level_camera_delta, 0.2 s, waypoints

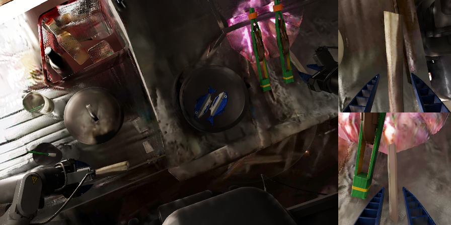R 484 983 357, -27 81 53, 81 -10 58, 35. L -285 1044 -8, 42 90 11, 24 0 -97, 61. Camera 1001, 0 98 20, 100 0 0

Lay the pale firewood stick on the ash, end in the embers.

R500450490500500500501 L507515503500500500458
